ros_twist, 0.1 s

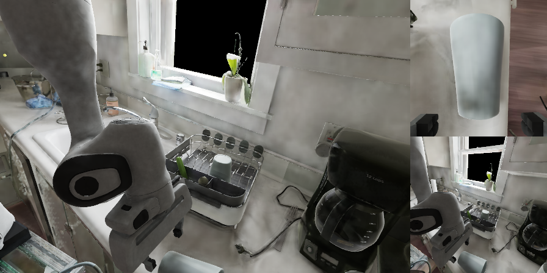R 142 -447 85, -4 -32 -95, -99 11 1, 78. Camera -109 -597 496, 85 31 -43, 39 -91 12

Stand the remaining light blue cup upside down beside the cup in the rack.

twist: {linear: {x: 0.001, y: -0.031, z: -0.098}, angular: {x: -0.02, y: -0.07, z: 0.07}}
gripper: {position: 0.078}
